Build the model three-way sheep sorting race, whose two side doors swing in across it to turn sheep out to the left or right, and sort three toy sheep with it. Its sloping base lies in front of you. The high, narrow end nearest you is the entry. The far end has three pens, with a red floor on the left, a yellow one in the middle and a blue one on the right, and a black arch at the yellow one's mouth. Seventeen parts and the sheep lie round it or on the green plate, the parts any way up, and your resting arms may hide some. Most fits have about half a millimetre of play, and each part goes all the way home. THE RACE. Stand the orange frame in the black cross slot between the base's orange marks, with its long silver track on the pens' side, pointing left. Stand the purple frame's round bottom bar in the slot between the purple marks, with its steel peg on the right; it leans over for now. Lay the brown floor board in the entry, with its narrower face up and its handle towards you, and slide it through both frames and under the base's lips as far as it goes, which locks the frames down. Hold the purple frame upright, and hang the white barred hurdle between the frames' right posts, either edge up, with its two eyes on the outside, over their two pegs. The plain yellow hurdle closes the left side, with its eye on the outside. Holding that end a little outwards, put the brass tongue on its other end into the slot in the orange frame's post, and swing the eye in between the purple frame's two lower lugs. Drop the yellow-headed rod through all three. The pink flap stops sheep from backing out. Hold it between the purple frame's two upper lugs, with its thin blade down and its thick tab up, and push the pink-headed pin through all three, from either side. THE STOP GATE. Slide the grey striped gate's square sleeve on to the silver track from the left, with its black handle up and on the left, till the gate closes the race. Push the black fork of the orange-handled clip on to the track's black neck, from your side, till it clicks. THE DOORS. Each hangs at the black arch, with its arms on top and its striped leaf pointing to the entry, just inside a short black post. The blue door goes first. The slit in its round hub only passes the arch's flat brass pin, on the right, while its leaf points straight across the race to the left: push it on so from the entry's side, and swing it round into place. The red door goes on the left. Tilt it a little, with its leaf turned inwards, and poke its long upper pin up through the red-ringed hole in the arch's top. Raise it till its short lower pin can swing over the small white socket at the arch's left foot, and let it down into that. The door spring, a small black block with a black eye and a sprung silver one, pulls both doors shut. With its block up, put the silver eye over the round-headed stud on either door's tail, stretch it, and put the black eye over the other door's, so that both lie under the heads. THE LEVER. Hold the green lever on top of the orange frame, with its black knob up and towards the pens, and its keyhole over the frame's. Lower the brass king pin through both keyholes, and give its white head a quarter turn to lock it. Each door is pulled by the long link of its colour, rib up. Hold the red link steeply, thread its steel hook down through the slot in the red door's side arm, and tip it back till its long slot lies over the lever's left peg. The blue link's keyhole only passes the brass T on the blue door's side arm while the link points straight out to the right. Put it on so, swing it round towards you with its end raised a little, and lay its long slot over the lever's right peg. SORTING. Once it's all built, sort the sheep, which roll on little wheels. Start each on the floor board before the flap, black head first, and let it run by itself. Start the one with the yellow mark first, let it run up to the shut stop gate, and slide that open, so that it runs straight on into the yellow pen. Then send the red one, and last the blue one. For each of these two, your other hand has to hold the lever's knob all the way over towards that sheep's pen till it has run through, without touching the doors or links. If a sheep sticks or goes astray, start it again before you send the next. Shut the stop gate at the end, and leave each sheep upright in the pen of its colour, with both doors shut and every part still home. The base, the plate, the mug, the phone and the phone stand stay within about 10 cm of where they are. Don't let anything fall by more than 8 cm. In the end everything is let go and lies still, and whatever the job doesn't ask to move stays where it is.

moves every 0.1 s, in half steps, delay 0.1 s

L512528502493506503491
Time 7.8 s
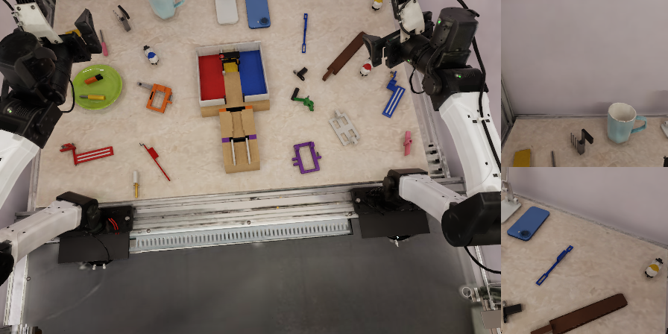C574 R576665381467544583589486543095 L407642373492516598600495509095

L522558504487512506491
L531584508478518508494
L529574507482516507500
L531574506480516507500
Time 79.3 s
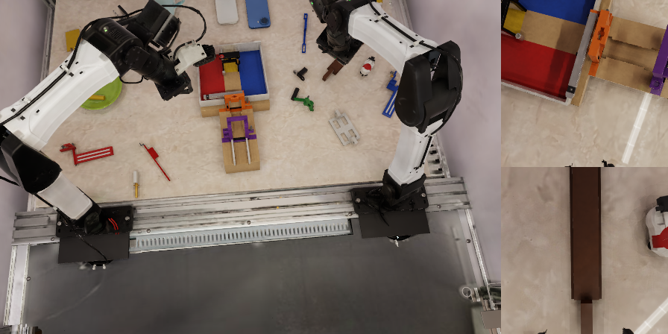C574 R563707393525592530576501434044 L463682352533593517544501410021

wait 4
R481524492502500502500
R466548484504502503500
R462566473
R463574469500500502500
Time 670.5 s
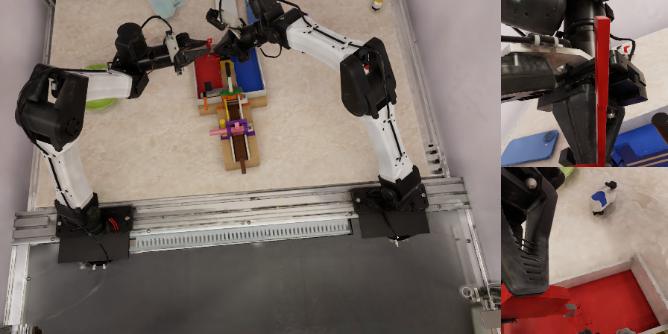C574 R475703393415553500512519597000 L473692389595508529524538411017

L500506502
L500506500
L500508502
L498506502
L498506502
L500506502
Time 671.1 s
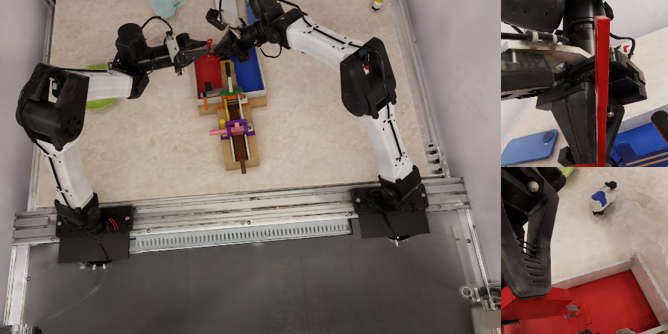C574 R475703393415553500512519597000 L473693389595508529524538411017

L500508502
L499508504
L499508504
L499506504
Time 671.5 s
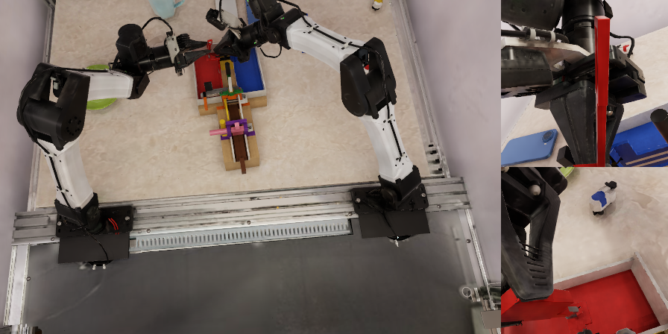C574 R475703393415553500512519597000 L473693389595508529524538411017

L497506504
L497506504
L497506504
L498506502
L498506502
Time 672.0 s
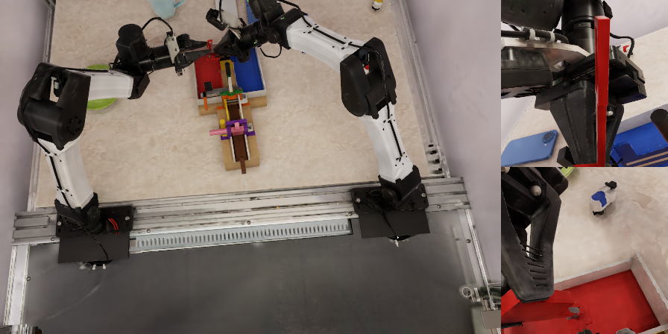C574 R475703393415553500512519597000 L473693389595507529524538411017

L498506502
L498506502
L498506502
L498506502
L498506502
L498506502
L498506502
L498502502
L498500502
hold
L498498500
L500496500
L500494498
L500492498
L500492498
L500492498
L500492498
L500492498
L500492498
L500492498
L500492498
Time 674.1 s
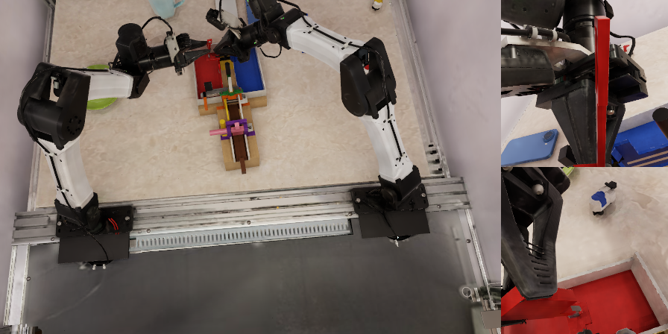C574 R475703393415553500512519597000 L473693389595508529524538411017

L500492498
L500494498
L500494498
L502488498
